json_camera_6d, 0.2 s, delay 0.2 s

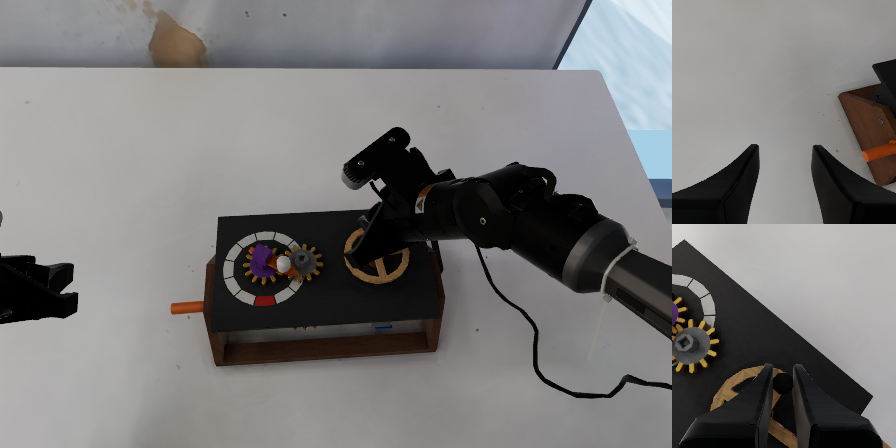R 46 -6 606, -42 6 91, 72 -59 37, 14. L -321 51 531, 12 -16 98, 98 18 -9, 39. Camera 683, 2 -52 -85
{"right": {"position": [0.046, -0.006, 0.606], "rotation": [-0.553, -0.807, -0.206, 0.720, -0.588, 0.370], "gripper": 0.014}, "left": {"position": [-0.321, 0.051, 0.531], "rotation": [0.163, -0.971, -0.176, 0.979, 0.181, -0.092], "gripper": 0.039}}

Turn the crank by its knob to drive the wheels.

{"right": {"position": [0.055, -0.005, 0.606], "rotation": [-0.560, -0.803, -0.204, 0.718, -0.594, 0.363], "gripper": 0.008}, "left": {"position": [-0.321, 0.051, 0.531], "rotation": [0.164, -0.971, -0.175, 0.979, 0.182, -0.092], "gripper": 0.040}}
